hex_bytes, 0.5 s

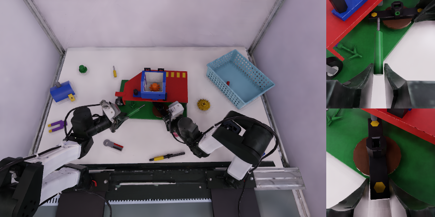R 26 794 372, -53 29 80, 83 -1 55, 26. L -161 738 351, 76 25 60, 59 10 -80, 13. Camera 837, 1 88 47, 100 -1 0

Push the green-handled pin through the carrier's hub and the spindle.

7FE7FE8467FF80A804FF28038048037F97FD7FAFFF
